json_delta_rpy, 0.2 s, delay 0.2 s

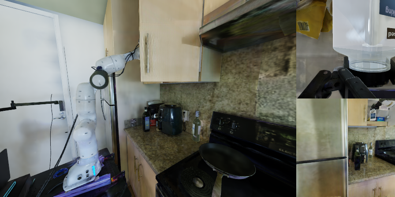R 704 -132 811, 96 2 -29, -2 100 -1, 55. Camera -41 -739 563, 61 78 -14, 79 -61 -1

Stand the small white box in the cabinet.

{"arm": {"position": {"x": 12.8, "y": -1.6, "z": -2.7}, "rotation": {"roll": -0.1, "pitch": 0.1, "yaw": -1.6}, "grip": 0.18}}
